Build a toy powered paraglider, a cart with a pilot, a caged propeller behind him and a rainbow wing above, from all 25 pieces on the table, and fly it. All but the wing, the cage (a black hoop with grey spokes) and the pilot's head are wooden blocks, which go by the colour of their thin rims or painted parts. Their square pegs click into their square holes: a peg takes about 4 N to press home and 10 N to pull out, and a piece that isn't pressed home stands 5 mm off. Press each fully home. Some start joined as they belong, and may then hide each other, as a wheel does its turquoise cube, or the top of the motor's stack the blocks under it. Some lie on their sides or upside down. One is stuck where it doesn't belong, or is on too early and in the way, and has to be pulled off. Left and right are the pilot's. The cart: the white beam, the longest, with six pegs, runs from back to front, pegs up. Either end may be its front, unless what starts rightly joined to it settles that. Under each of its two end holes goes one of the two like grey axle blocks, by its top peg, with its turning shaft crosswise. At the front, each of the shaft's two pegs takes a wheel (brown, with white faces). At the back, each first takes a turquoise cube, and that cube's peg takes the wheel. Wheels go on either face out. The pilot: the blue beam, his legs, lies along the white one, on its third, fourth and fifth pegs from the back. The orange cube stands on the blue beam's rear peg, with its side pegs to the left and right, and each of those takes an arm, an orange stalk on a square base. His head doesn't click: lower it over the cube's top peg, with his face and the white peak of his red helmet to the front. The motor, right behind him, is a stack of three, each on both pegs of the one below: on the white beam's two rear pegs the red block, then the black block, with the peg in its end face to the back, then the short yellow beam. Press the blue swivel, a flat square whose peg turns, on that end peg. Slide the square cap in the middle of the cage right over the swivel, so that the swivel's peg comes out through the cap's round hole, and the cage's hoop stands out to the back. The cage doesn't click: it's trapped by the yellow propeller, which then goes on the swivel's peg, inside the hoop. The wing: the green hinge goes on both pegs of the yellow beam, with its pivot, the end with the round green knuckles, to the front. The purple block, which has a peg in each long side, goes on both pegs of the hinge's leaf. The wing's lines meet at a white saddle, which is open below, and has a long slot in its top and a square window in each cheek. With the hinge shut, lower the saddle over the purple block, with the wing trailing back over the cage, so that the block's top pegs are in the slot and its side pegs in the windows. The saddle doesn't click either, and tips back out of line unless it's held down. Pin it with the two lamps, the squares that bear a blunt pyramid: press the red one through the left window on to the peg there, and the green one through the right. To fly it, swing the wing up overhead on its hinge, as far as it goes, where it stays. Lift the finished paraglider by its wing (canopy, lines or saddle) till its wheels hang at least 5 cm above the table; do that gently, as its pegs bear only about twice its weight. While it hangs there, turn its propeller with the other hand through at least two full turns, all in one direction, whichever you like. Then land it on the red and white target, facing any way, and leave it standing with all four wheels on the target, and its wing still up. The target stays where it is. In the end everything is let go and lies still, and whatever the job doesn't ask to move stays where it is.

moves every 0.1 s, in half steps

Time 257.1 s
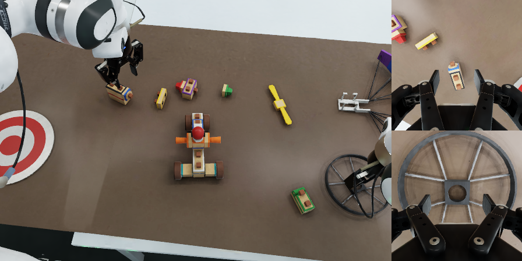C560 R616708325500600500592500539076e636584222 L451677391499600499432498427060e410581283

L448534547504472498500
L443536554504468498500
L454530547504476498500
L460534542504478498500
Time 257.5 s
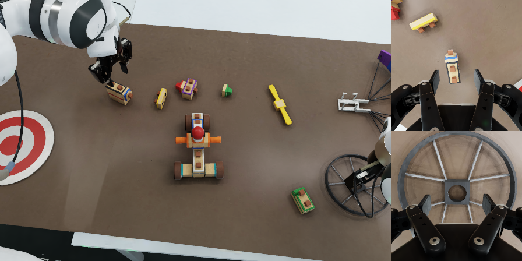C560 R616708325500600500592500539076e636584222 L444682397499600498442498418060e409582287

L468534537504482498500
L471536533504482498500
L475532531504484498500
L477526526506486497500
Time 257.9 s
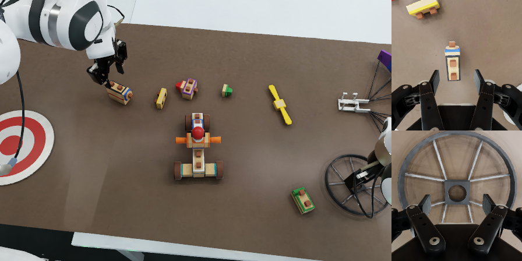C560 R616708325500600500592500539076e636584222 L440688400500600498449498414060e409584291

L484516522506490499500
L489514515506494499500
L493512511
L493514511
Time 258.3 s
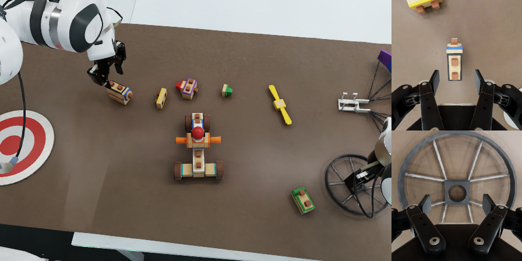C560 R616708325500600500592500539076e636584222 L439690401500600498451498413060e409584293

L493518509
L493520509
L491520507
L490514505
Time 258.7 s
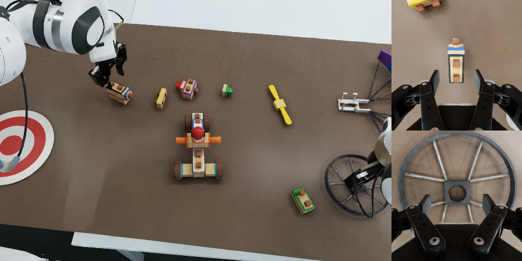C560 R616708325500600500592500539076e636584222 L439693402500600498452498413060e410585294

L490508503
L490504503
L490502503
L490500499
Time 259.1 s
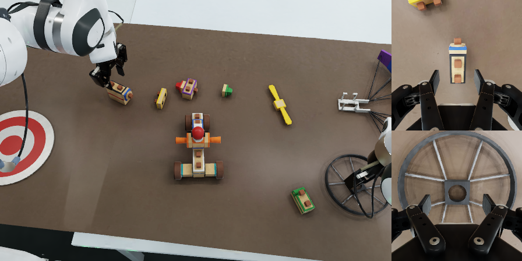C560 R616708325500600500592500539076e636584222 L439694403500600499452500412060e410585295

L492498497
L493496495
L495494494
L497492494
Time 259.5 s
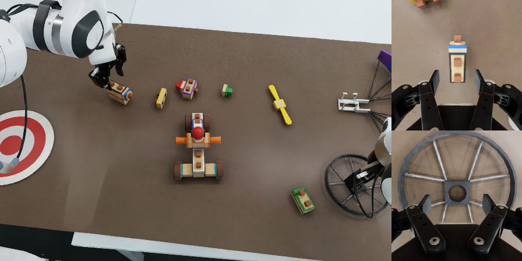C560 R616708325500600500592500539076e636584222 L438694403500600500452500412060e410585294

L497492494
L498494496
hold
hold
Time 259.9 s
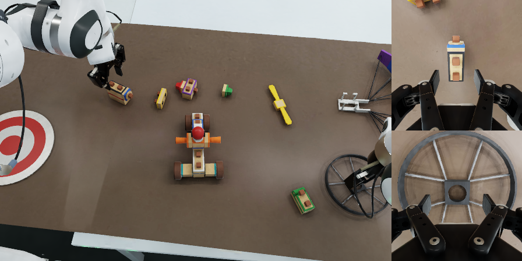C560 R616708325500600500592500539076e636584222 L438693402500600501452501412060e409585293

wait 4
R500510500 L502516502
R500518500 L502532502
R502532500 L502544502
R504542500 L503550506
